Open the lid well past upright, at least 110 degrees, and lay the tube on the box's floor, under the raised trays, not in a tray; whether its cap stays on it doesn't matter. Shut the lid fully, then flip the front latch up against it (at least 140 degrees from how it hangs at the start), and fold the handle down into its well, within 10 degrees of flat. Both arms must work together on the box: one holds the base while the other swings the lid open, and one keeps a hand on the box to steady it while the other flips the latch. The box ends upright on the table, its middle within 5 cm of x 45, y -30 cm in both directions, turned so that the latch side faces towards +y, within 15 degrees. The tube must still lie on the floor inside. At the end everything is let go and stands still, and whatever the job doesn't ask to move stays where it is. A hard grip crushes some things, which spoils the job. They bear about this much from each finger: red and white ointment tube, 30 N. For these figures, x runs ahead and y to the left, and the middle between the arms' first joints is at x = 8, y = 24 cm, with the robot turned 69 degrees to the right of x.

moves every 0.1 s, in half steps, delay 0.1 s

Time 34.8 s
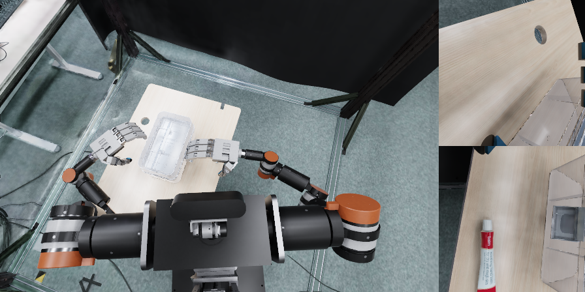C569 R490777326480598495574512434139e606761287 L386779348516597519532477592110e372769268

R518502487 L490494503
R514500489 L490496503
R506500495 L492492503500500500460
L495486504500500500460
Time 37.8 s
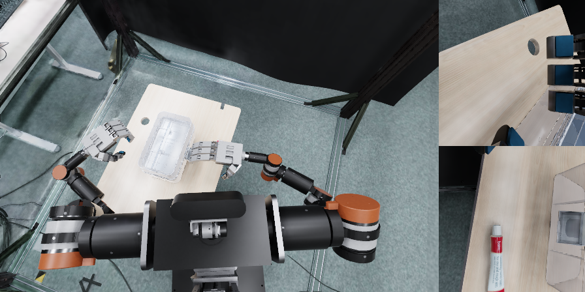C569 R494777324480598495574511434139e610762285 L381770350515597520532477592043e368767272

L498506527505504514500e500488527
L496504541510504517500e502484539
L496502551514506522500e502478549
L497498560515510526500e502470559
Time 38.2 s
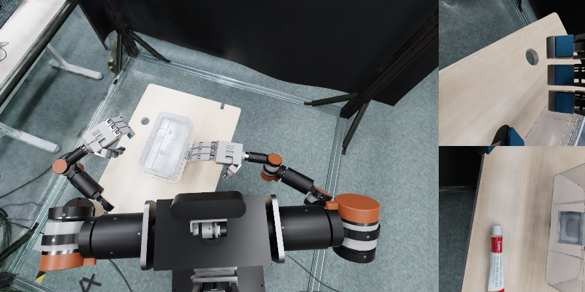C569 R494777324480598495574511434139e610762285 L380771357504597525537475589043e368764279

L499492566517512530500e502462566
L500484570520514533500e503456568
L501476572521518534500e501446572
L504466572524522535500e503438573
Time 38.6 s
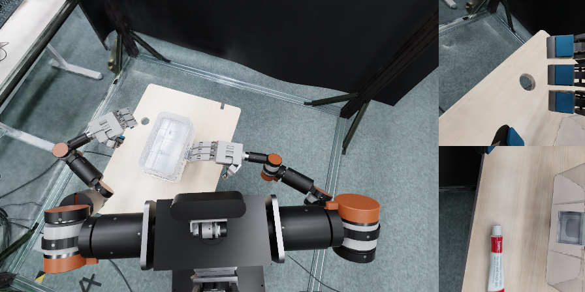C569 R494777324480598495574511434139e610762285 L380770372483590540553474581044e369755293

L509454571524526535500e503430573
L512444566525530536500e503422570
L516436561527532535500e505418564
L518428554528534534500e505414556
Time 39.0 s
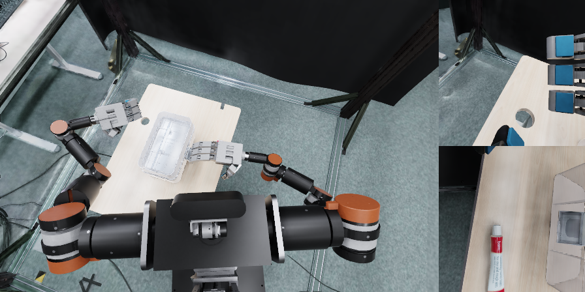C569 R494777324480598495574511434139e610762285 L381760387470573561576479562044e369740308

L521422544527536532500e505410549
L521420534524538532500e505408544
L522418526524538529500e505410536
L523418518522536526500e505414526
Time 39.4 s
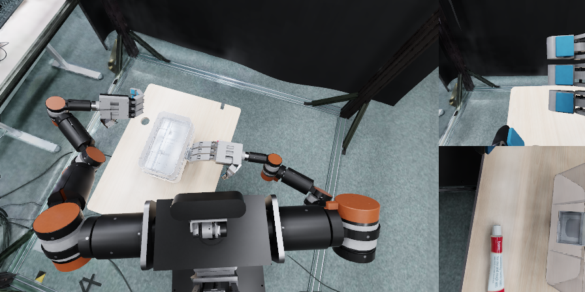C569 R494777324480598495574511434139e610762285 L386744396476550583594491533044e370720319

L522424509519534526500e506418521
L520428500517532522500e505426514
L516436495514528519500e504434509
L512446493512524516500e504442505
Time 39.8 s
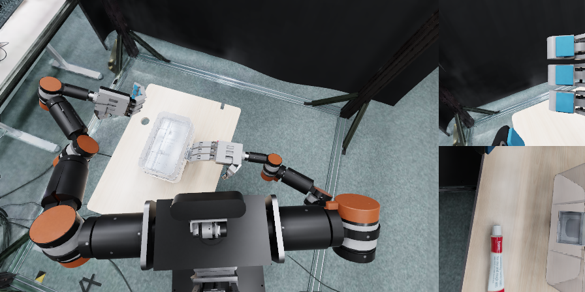C569 R494777324480598495574511434139e610762285 L390728397491534594600507507045e371703323

L512458493508520511500e502452503
L508470494504514509500e501464502
L504482495502508506500e500480500
L502494499e500496500
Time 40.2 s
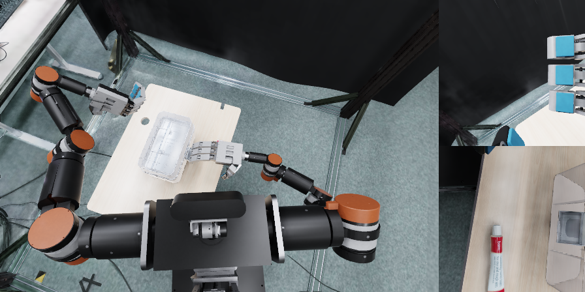C569 R494777324480598495574511434139e610762285 L392720396501528596599515494045e372694324

hold
hold
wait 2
Le503504500
L503502500504504505500e506504501
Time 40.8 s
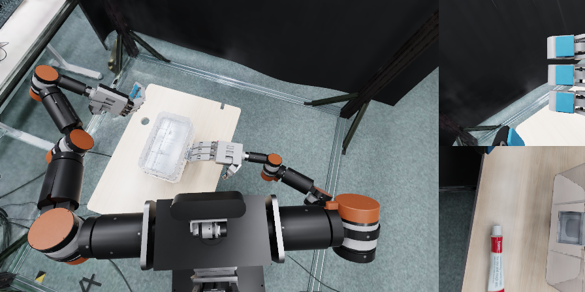C569 R494777324480598495574511434139e610762285 L392719396502528596599516493045e372693324

L507504502507508510500e508506501
L511508504508512514500e510506500
L516510505512516519500e514506499
L518510504514518522500e520510500
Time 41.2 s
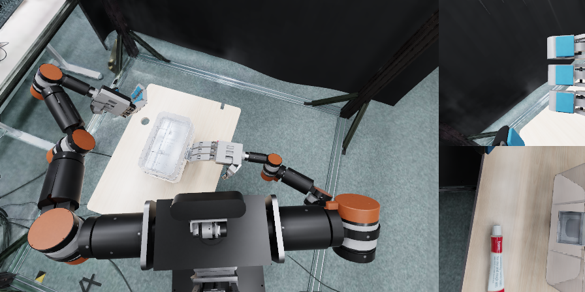C569 R494777324480598495574511434139e610762285 L394720397507522597596525487045e374694324

L522512503516524525500e520508500
L528510504517528530500e522506499
L530510503518532531500e524506499
L533510500520536533500e527508500
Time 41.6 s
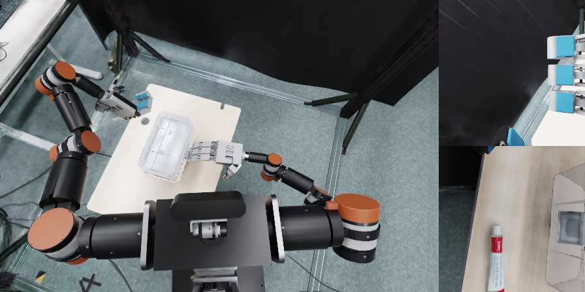C569 R494777324480598495574511434139e610762285 L400722398524512596584547473045e378695324

L538510497519538536500e529510498
L542510493519544538500e529508496
L544510489519546541500e529508496
L546508485517548542500e529508496
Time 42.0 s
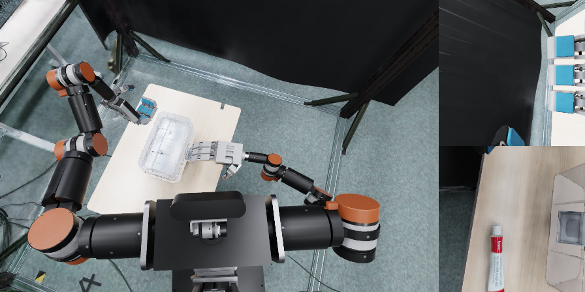C569 R494777324480598495574511434139e610762285 L409724397552509585555573459045e384697323

L547508482515552544500e531506494
L547508479515554544500e531508494
L547508472514554545500e530510493
L544508469511554547500e530508493
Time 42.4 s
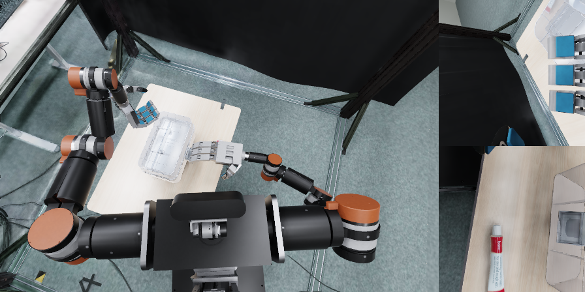C569 R494777324480598495574511434139e610762285 L420726392578523558507589455045e391699322

L542508466509554548500e528506491
L538506464508552547500e526508491
L532504463506550548500e526508491
L528502461506548548500e526508491
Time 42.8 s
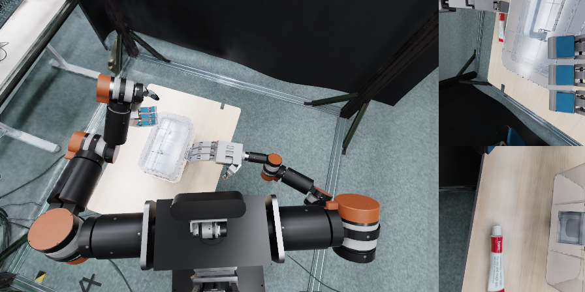C569 R494777324480598495574511434139e610762285 L428728384582551525457584468046e397701320

L525500461506546548500e523508490
L521500462503544548500e523506490
L517496462503540548500e521506492
L513492465504536545500e518504491
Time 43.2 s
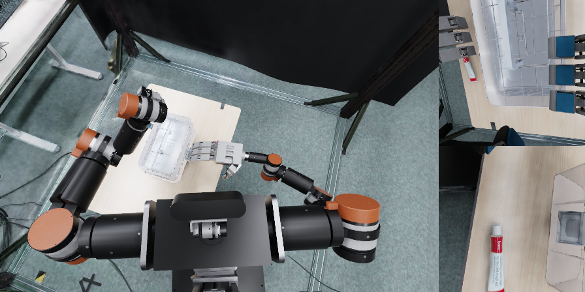C569 R494777324480598495574511434139e610762285 L433729375561579499421561493046e402703318

L512490466504532542500e517504492
L509488468506530541500e515504494
L506488471503526538500e514504492
L505486474504522535500e514502495
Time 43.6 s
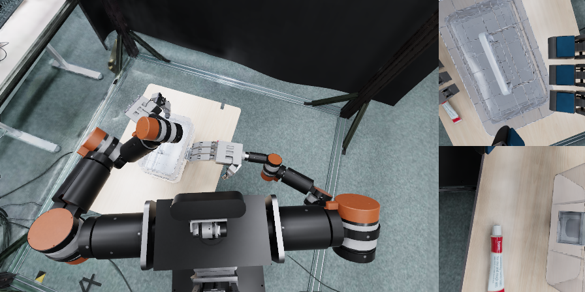C569 R494777324480598495574511434139e610762285 L435726367530595489406531517046e405704316

L505486476503520530500e511502494
L504488479504516525500e509502496
L504490482504512522500e508502497
L502490486503510518500e508502497
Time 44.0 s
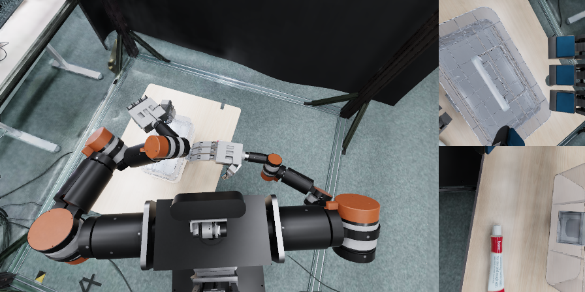C569 R494777324480598495574511434139e610762285 L436724362505599489405509530046e408704315

L501492492501508512500e503502498
L501496494500504507500e502500499
Le502500499
hold
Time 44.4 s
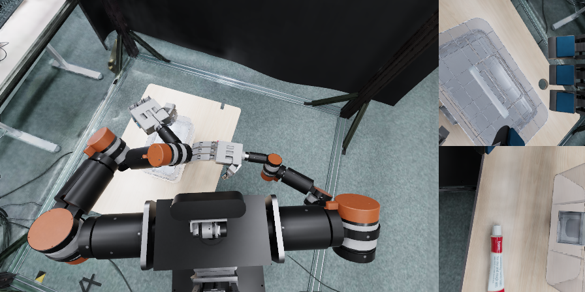C569 R494777324480598495574511434139e610762285 L436723360497599490406500535046e408704314

hold
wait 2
R497500492 L500510497
R496502485502502499500 L501522494
R497502482 L501526494500502497500
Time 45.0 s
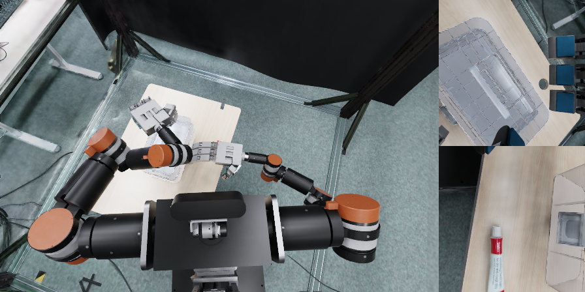C569 R493777323481598495574512434139e610763284 L436724360497599490406500535046e409706314

R495502484 L501528494e503552488
R495502484499502498500 L498528494e508560481
R496500485 L501526492
R496502485 L501524494
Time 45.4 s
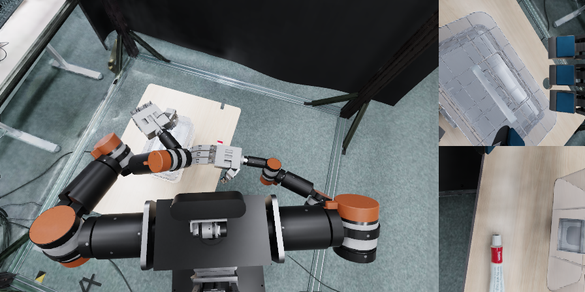C569 R492778319481598496573511433139e610764282 L436730359498600490407501536046e409715312

R495502484 L501526494500502500500
R495502484499502498500 L500526493e504548479
R495502484 L500526493e506552475
R495502484 L501532492498502497500
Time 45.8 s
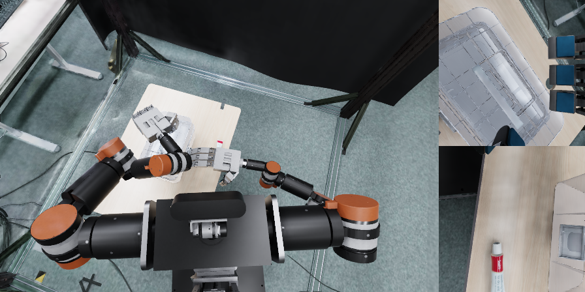C569 R491778316482598495573510432139e610764280 L436735357497600491407501537046e409721309

R496500485502502499500 L499524496
R496500485 L500522497
R495502484 L500526497e501528484
R495504484499502498500 L499528498e500530483
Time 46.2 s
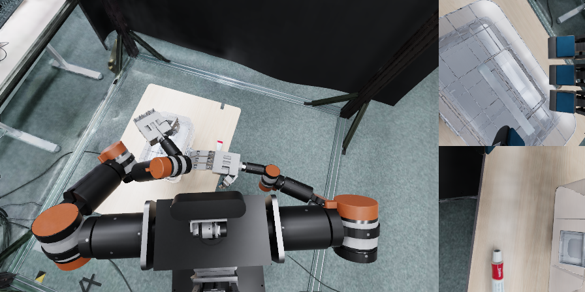C569 R490778312483598496572510432139e610765277 L436741357498600490407502538046e408726307

R494504482 L500528497
R494502482 L499526496
R496500485 L500522497
R495504484499502498500 L500518500
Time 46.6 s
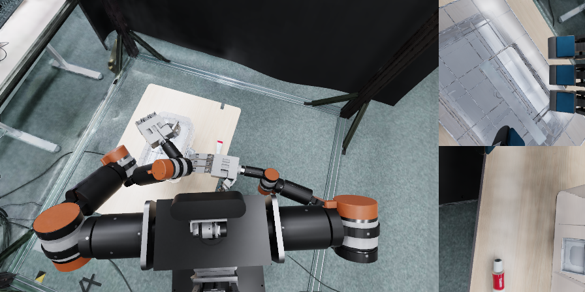C569 R489779309483598496572509431139e610766275 L436746356499599490407502538046e408731305

R492508479 L500516500
R492508476 L499514498e500518487
R492506479500502497500 L499512498e500518487
R496502488 L500508500
